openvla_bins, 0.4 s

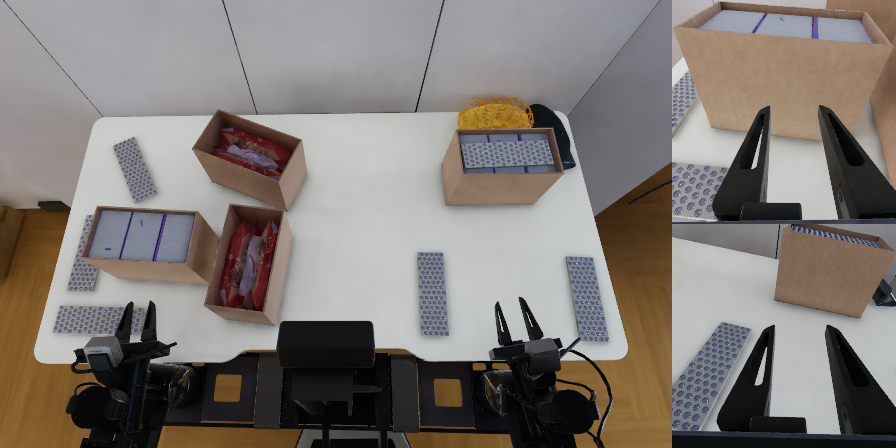R 304 144 719, -13 -90 42, 98 -19 -10, 38. L -350 153 742, -6 -88 48, 100 -9 -3, 36. Camera 861, -2 -38 -92

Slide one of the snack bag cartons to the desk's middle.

94 103 124 126 139 67 0 129 124 134 93 135 135 0
